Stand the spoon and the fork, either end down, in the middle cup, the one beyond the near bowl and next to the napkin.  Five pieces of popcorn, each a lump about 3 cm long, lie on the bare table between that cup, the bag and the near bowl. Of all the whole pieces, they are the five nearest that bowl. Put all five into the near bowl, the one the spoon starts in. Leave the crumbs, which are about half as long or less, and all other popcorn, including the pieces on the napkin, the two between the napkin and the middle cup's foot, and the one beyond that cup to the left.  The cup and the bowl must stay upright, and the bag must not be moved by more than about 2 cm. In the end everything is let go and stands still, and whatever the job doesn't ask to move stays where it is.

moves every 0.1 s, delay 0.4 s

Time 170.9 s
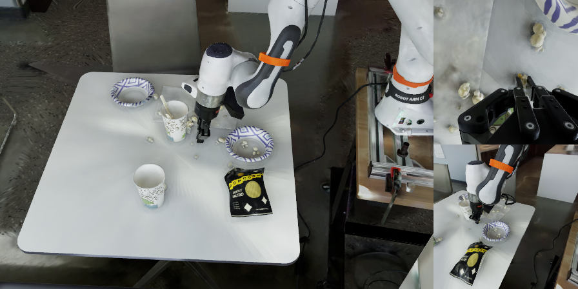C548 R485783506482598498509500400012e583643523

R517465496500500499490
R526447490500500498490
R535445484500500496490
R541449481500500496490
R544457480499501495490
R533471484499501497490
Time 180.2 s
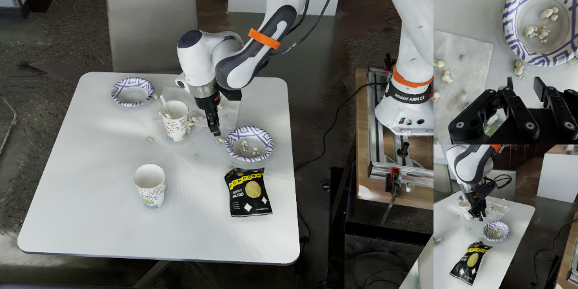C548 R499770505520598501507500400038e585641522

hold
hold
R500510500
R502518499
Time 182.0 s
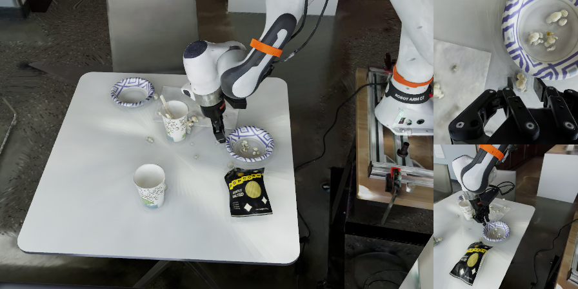C548 R503779505521598501507500400038e584643522

R494510500
R494509500
R494509499
R494508499
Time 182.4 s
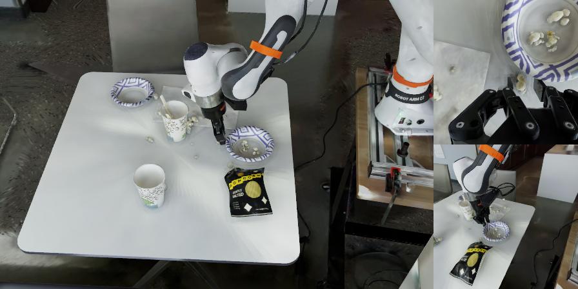C548 R503780505521598501507500400038e583643522

R495506500
R495503500
R495500501501500501462
R496499501501500501462
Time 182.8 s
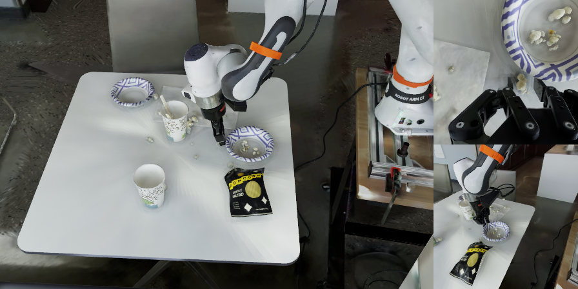C548 R503782504520598501507499400038e583644522

R498499501501500500465
R499499500500500500476
R500500500500500500486
R501500500500500500486
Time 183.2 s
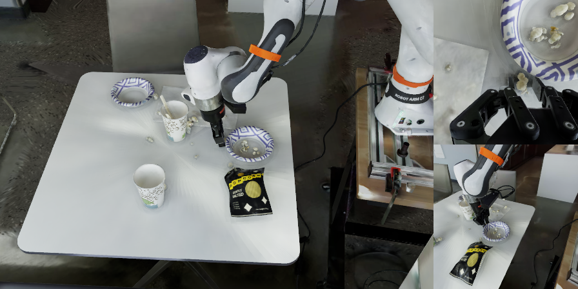C548 R502783504519598501507500400024e582645522

R502500500500500500486
hold
hold
hold
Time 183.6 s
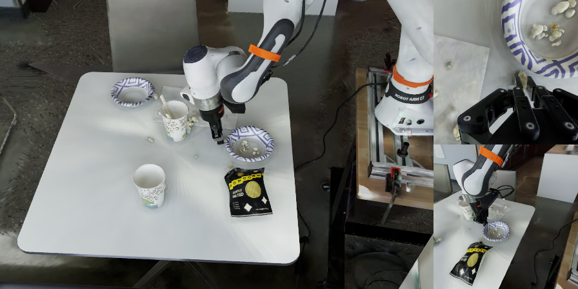C548 R501782505519598501507500400013e583644522

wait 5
R500492500
R498483500
R498466499499495501490
R498451498499490503490
R511447496498482504490
R525449496497477505490
R544466496497474505490
R553482497496473506490
R545492501497480505490
R545502502497479505490
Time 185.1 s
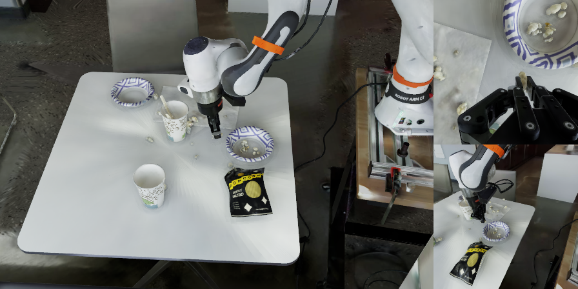C548 R500771502514599502518500402013e587639522

R543506502497479506490
R534505502497482505490
R532506501498483505490
R527505502498483505490
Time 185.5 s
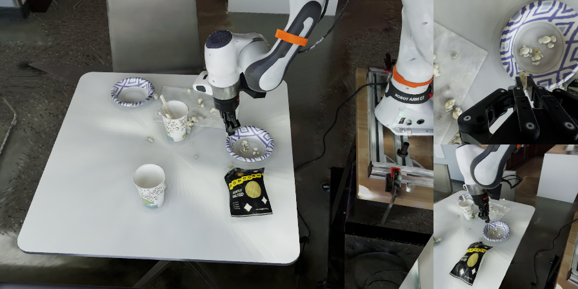C548 R511769500509600503538499408013e596630523

R523504502498484505490
R519504503498488504490
R515504504499491503490
R511503504499493502490
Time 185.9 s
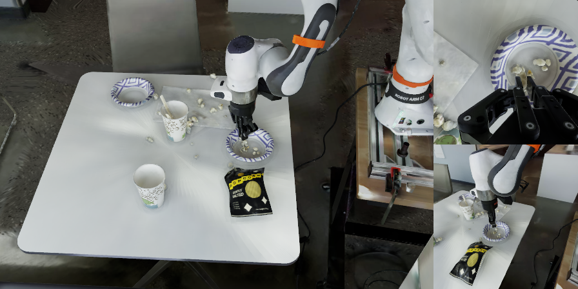C548 R520773499504600502553499415013e599627523

R508502503499494502490
R505500503499495501490
R503501503499496501490
R501503503499497501490
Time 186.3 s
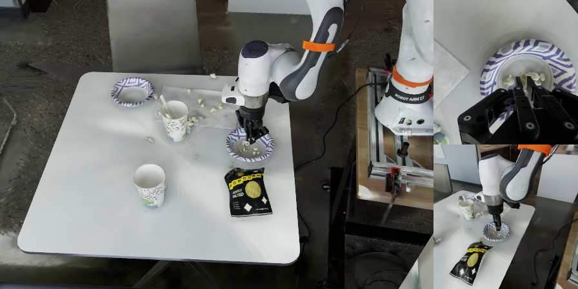C548 R526777498502600501560500420013e600627523

R500503503499497501490
R499503504499497501490
R498502504
R497501504
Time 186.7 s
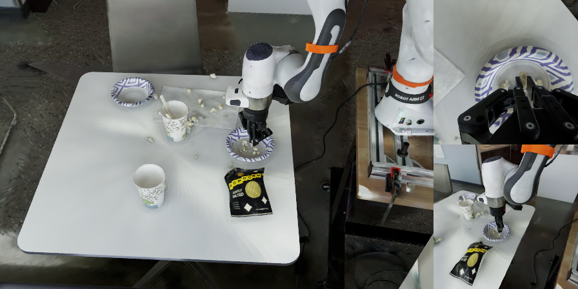C548 R528778498501600501561500421013e600627523

R497501504
R496501504
R497501504
R498501502500499500520
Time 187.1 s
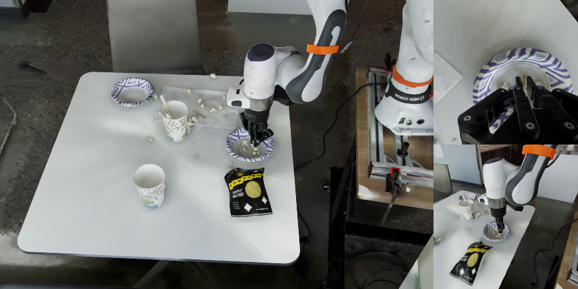C548 R528779498501600500561500421013e600627523

R499500501500499500520
R499500499500500500520
R499500498500500500510
hold
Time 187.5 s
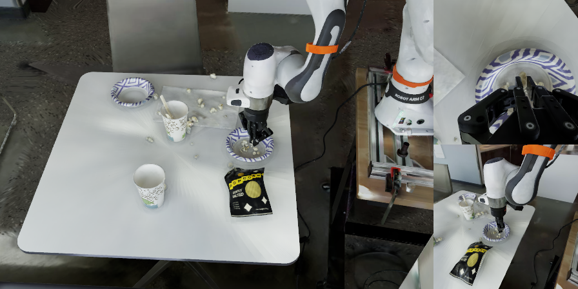C548 R527779499500600500563500422013e600627524

hold
hold
hold
hold
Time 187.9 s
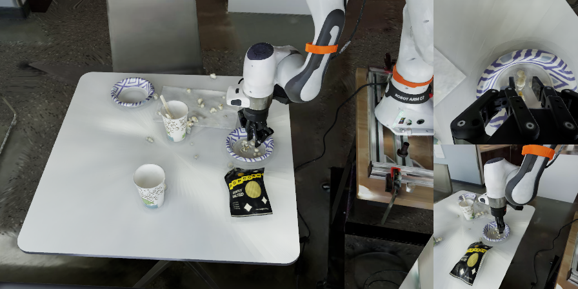C548 R527779500500600500563500422032e600627524

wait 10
R501495501500496499500
R501491501500492499500
R499482499500481497500
R498473498500472495500
R493468494499465494500
R489467491499462494500
R485473485499461494500
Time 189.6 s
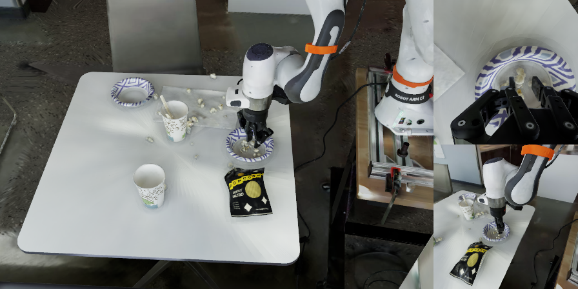C548 R527779498501600500568499426032e600627524

R483480481499460493500
R481488478499460493495
R478495477498459493495
R476501477498459492495
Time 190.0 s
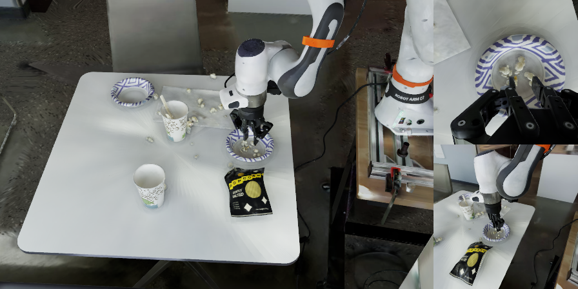C548 R524771494506600501589495454032e601626525

R475505476498459492500
R474506476498461492500
R474507476498462492500
R477506478498466493500
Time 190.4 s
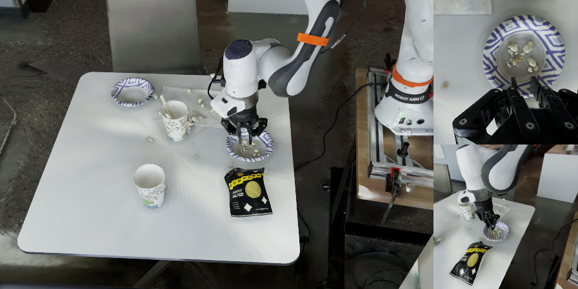C548 R519767487511599504599490492027e597629524

R479506479498469493500
R483505483498474494500
R485504486499478495500
R489503490499483496500
